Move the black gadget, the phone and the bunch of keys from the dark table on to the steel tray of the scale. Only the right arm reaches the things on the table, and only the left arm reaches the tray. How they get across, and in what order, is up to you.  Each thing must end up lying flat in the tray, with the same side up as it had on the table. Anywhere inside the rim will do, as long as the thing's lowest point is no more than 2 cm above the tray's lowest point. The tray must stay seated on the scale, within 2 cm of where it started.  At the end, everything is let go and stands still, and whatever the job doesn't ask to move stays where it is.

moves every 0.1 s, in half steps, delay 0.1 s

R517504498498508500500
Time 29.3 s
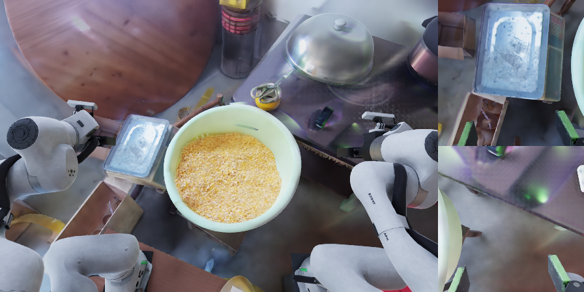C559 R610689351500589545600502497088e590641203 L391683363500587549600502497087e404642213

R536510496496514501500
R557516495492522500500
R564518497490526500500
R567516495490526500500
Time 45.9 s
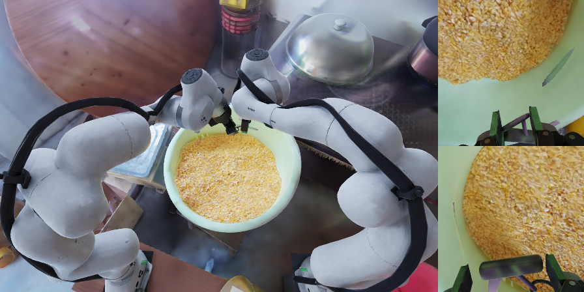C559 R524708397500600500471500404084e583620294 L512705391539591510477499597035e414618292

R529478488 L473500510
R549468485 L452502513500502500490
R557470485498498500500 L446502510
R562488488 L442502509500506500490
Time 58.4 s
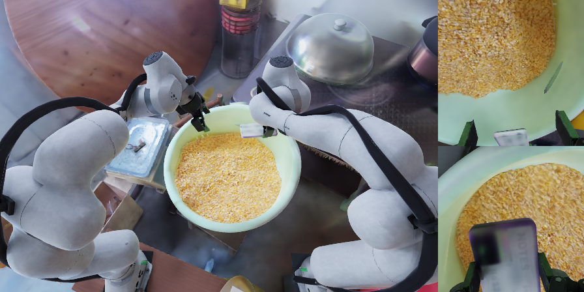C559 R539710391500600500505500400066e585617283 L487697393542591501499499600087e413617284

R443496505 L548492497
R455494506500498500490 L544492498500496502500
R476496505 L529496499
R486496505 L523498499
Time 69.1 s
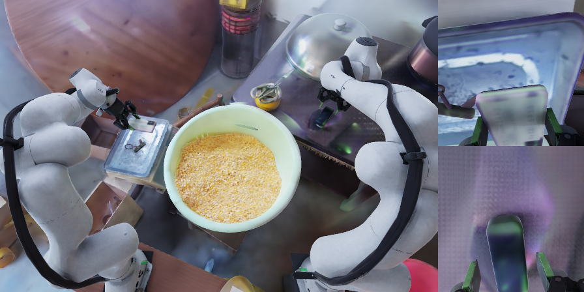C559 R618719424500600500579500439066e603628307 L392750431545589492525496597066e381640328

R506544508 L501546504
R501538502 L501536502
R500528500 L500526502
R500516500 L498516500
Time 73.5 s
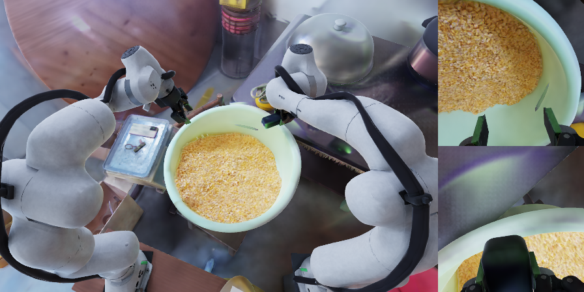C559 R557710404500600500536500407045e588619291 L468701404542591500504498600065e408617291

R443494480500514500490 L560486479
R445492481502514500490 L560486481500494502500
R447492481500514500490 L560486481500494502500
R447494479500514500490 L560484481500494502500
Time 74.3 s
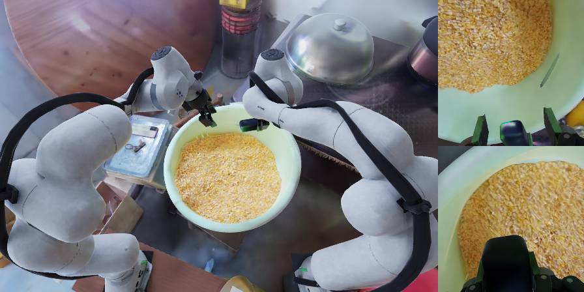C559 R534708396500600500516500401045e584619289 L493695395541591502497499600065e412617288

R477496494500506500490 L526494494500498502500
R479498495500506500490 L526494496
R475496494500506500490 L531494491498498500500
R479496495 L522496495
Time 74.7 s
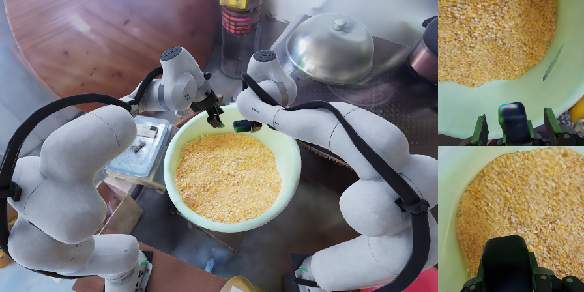C559 R529708394500600500511500401045e583619289 L500693393541591502496499600065e413617288

R484496496500504500490 L515498499500498500500
R490498498 L511500498
R490498498 L511500498
R488498497500504500490 L511498498
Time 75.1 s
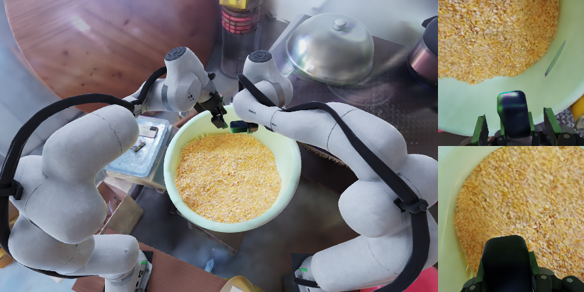C559 R526707393500600500509500400045e582619289 L502692392541591502495500600065e413618289

R486498497 L513498499500498500500
R488498497 L513500499
R490498500500502500490 L513500499
R492498500 L510500500
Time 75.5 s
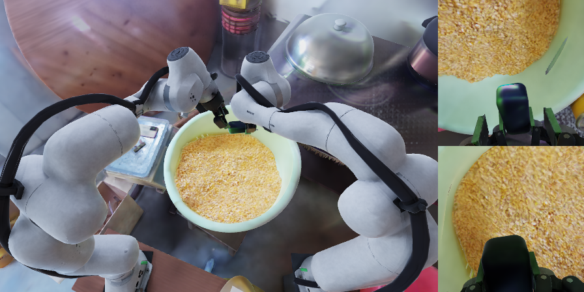C559 R524707392500600499507499400045e582619289 L505692391541591502495500600065e414618289

R496498501
hold
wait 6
L508512500500498500500
L516526500
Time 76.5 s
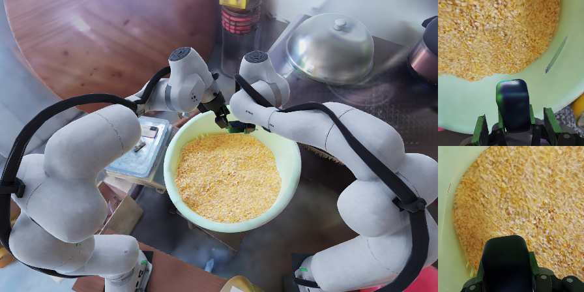C559 R523707392500600499507499400045e582619290 L506692391541591503494500600065e414618290

L521536499501498502500
L516532500
L510520500
L506516501
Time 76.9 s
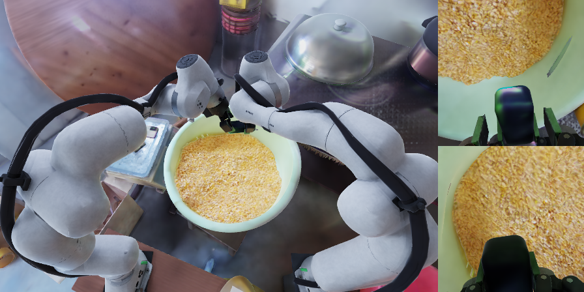C559 R523707392500600499507499400045e582619290 L509698391540592503493499600065e414618292

L506516501
L504510499
L504508499
L504508499
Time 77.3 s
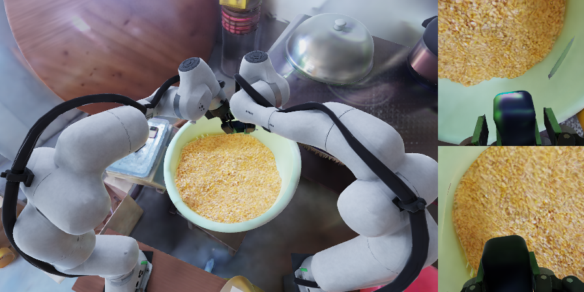C559 R523707392500600499507499400045e582619290 L510701391540592503493499600065e415619294

L504510499
L504512501
L504512501
L504510501
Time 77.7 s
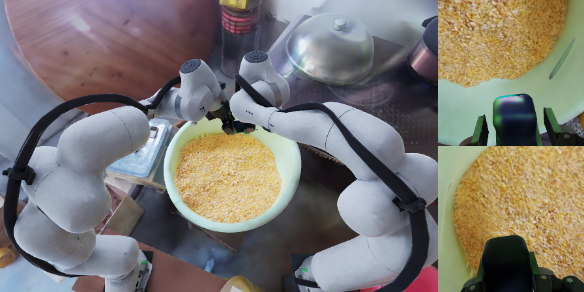C559 R523707392500600499507499400045e582619290 L511703392540592503493499600065e415619295

L502504499500498500460
L500498500500498500460
L499498498500500500460
L499500498500500500460
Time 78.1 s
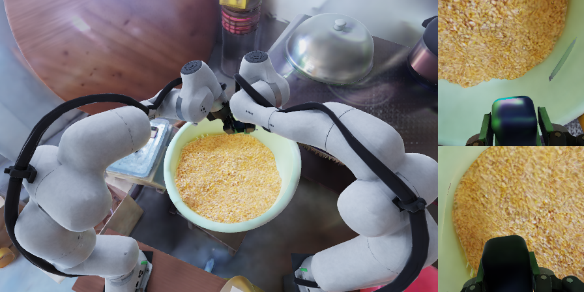C559 R523707393500600499507500400045e582619290 L512704392540592504492500600049e415619296

L498500500500500500460
L498500500500500500460
R500500500500500500517 L498500500500500500460
R500500500500500500517
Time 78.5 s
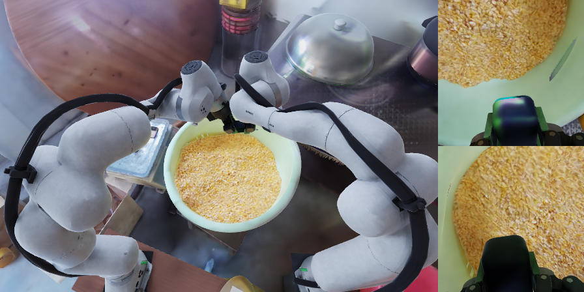C559 R523707393500600500507500400045e582619290 L511704392540592504492500600045e415619295

R500498500500500500517
R500500500500500500511
R512492501 L484498498
R522484501 L466498498
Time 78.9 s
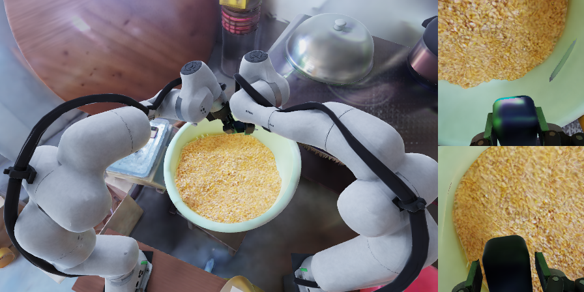C559 R523706393500600499507500400062e582619289 L511704392540592504492499600045e415619295

R543466502 L442502494500502500490
R551456500 L438502494
R537470499 L458504494500502498490
R533472500 L464504496500504498490
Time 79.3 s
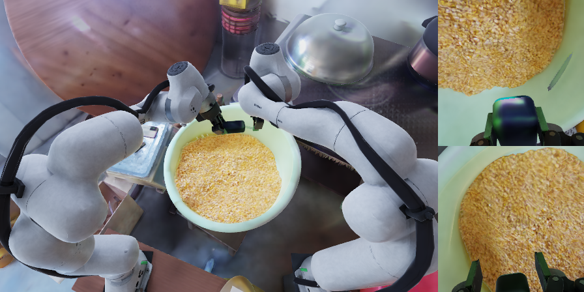C559 R532700393500600500506500400062e584618286 L500704391540592504493499600045e413618289

R541468501 L462506497
R553458502 L453504499500504500490
R549456499500500500525 L448504496
R545462500500500500525 L442506494500506498490
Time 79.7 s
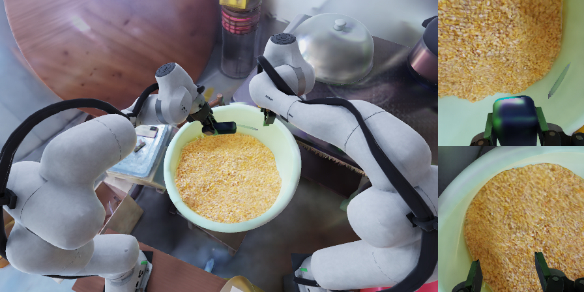C559 R541693394500600500506500400064e585617283 L492705391540592503496499600045e412617285

R541468501500500500523 L427508495500506498490
R529476501500500502513 L430508494500506498490
R506492499 L434508493500506500490
L434508493500506498490
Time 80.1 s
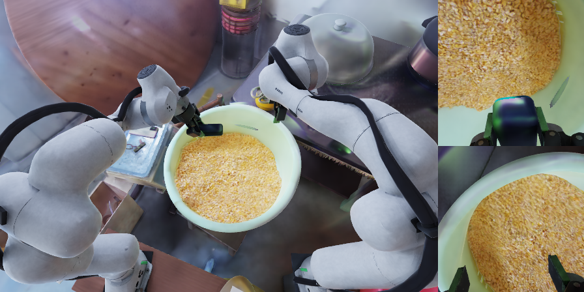C559 R548687394500600500506500400088e586616281 L477707390541591502500498600045e411616280

L433506495500506498490
L433506495500506498490
L433506495500506500490
L433508495499506498490
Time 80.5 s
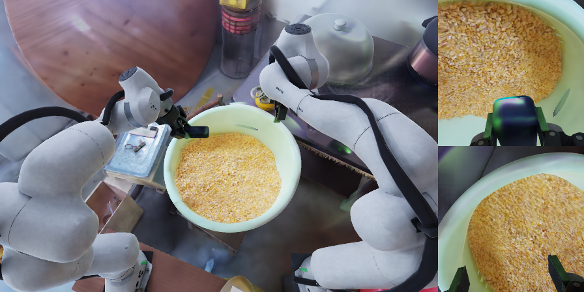C559 R548687394500600500506500400088e586616281 L463709389541591501504497600045e410616276

L433508495500506498490
L433508497500506498490
L433506495500506500490
L432506494498506500490
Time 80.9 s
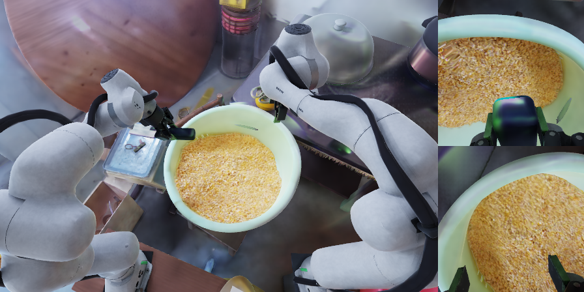C559 R548687394500600500506500400088e586616281 L449710389542591500508497600045e408615275

L432510494500506500490
L433512495500506498490
L435518495500506500490
L433520495500506500490
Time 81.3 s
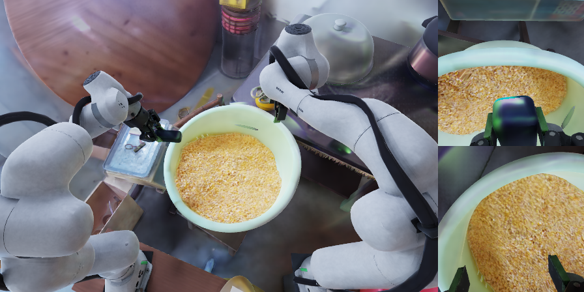C559 R548687394500600500506500400088e586616280 L435713388543590498512496599045e407615275

L437526496500506500490
L437528496500506498490
L439532496
L441534498498506500490
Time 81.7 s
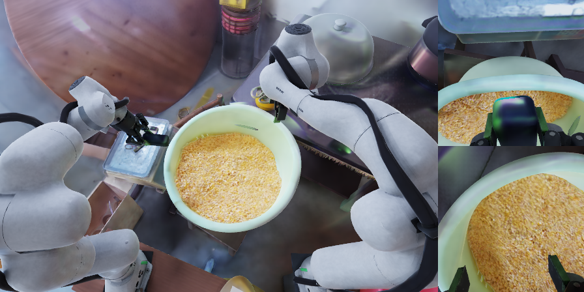C559 R548687394500600500506500400088e586616280 L421718387543590497516495599045e405615277

L445540497498506500490
L447542500500506500490
L447546500
L449548498500504500490
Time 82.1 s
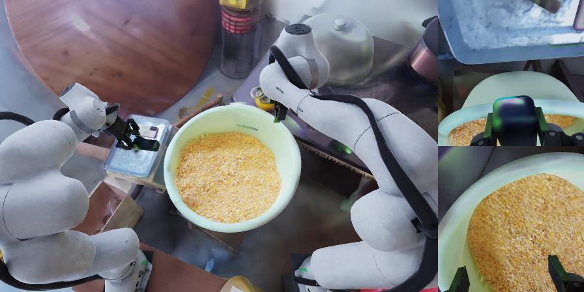C559 R548687394500600500506500400088e586616280 L410726387544590496519496598045e402616283

L451550499
L451550499500504498490
L453548499500506500490
L451550499
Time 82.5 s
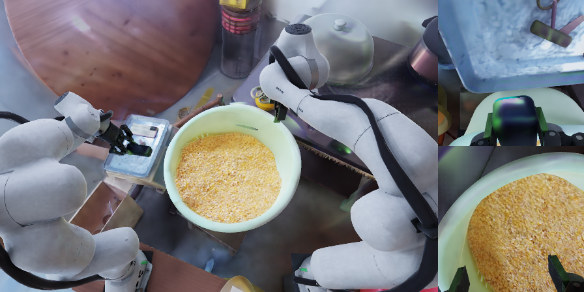C559 R548687394500600500506500400088e586616280 L399737386544590495522495597045e398617289

L452550501500504500490
L453550499500506498490
L463556500
L471560501
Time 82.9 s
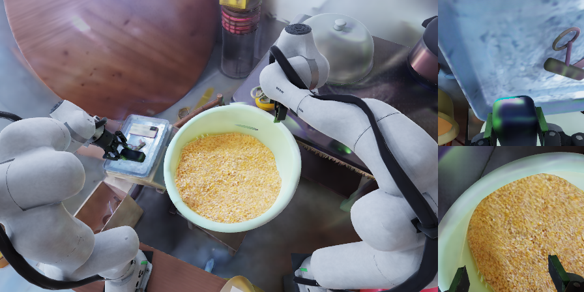C559 R548687394500600500506500400088e586616280 L390747385544589493525495597045e394619297

L487558501
L496548501
L501532502
L502526500
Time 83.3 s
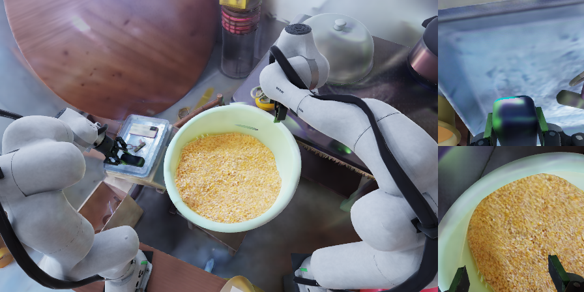C559 R548687394500600500506500400088e586616280 L387758385544589493525495597045e391622304

L502512500500500500515
L502504500500500500515
L502498500500502500515
L502500500500502500511
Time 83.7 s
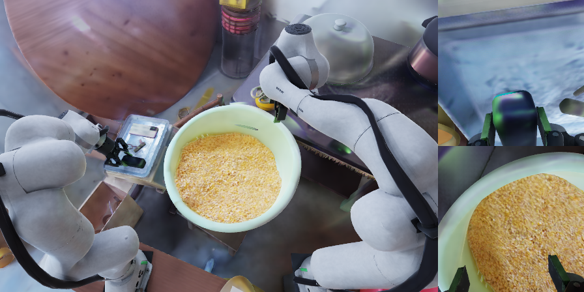C559 R548687394500600500506500400088e586616280 L387760386544589493525495597054e391623306

L492486500
L483470502
L477446503
L477434501
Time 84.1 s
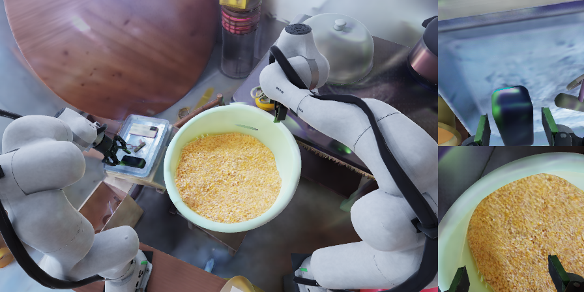C559 R548687394500600500506500400088e586616280 L385756386544589494526494596061e391622304

L482440500
L488450499498500500526
L492460500498500500526
L494464501498500500524
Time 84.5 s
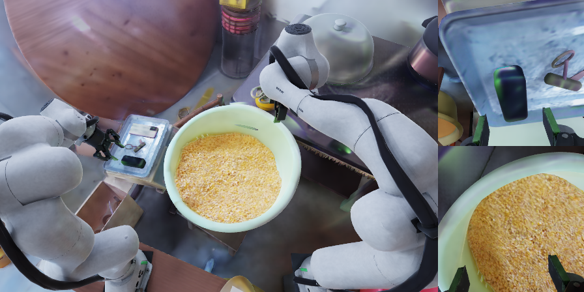C559 R548687394500600500506500400088e586616280 L382744387545589493526494596068e392620298

L494468499498500501515
L497476497500500502506
L496482499
L499486498
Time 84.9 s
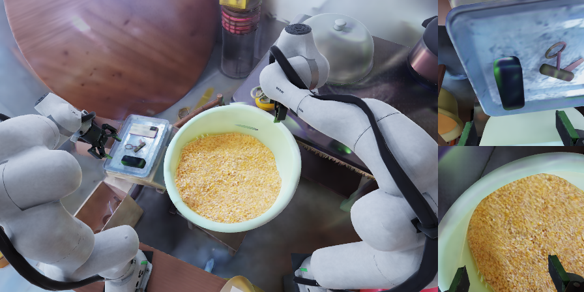C559 R548687394500600500506500400088e586616280 L381738387544589493526494596087e393619296

L497488497
L496486499
L496484499
L498486500
